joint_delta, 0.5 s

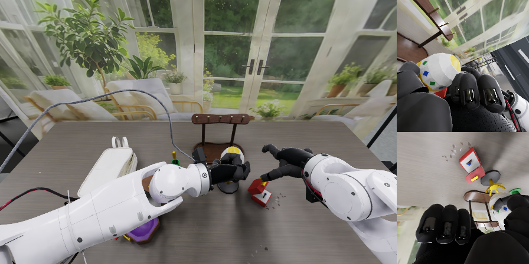R joints -87 -46 74 -109 -48 15 35, 482 -237 158, 9 45 -89, -96 29 5, 91, tips -60 -95 206, -48 -212 203, -10 -118 108, 4 -116 107, 15 -113 96. L joints 48 -68 -18 -78 157 4 17, 522 -112 178, 93 -17 -33, -17 -98 4, 72, tips -47 113 200, -26 196 196, -8 128 111, 4 125 96, 20 119 86. Camera 167 -8 616, 73 1 -68, 2 -100 0

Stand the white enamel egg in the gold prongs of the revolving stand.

R500500500500500500500502t501500500i501501500 L483489533541514545498458t500500500i500500500
